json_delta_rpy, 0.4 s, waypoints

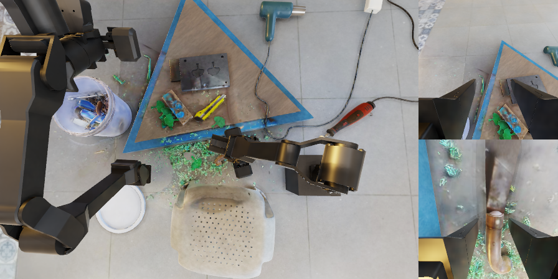R 78 -39 20, -2 -3 -100, -97 -25 2, 43. L 347 298 390, 74 -1 -68, -4 -100 -3, 51. Camera 55 34 796, 10 5 -99, 0 -100 -5

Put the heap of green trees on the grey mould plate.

{"right": {"position": {"x": 0.0, "y": -1.1, "z": 28.7}, "rotation": {"roll": -0.1, "pitch": -0.1, "yaw": 0.4}, "grip": 0.55}, "left": {"position": {"x": -59.1, "y": -24.7, "z": -87.7}, "rotation": {"roll": 7.4, "pitch": 15.7, "yaw": -6.8}, "grip": 0.67}}
